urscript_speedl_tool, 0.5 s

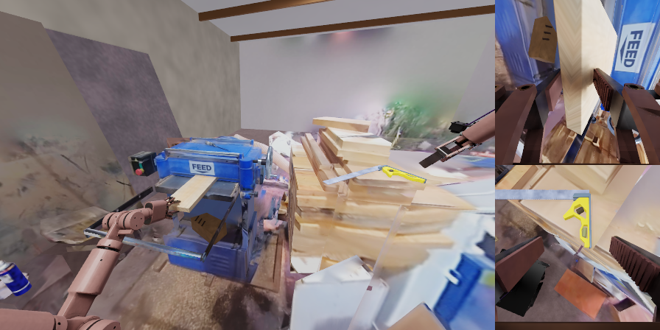R 541 190 462, -16 85 51, 93 -5 37, 81. L -359 519 703, 21 46 86, 11 -89 45, 39. Base. Camera 1366, 0 39 92, 100 1 0

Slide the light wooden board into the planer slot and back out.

speedl(in_tool([0.000, 0.000, 0.000, 0.00, 0.00, 0.00]), a=5) # right
rq_move(0) # right
speedl(in_tool([0.000, 0.020, 0.037, -0.01, 0.00, 0.00]), a=5) # left
rq_move(255) # left
set_base([0.000, 0.000, 0.000])
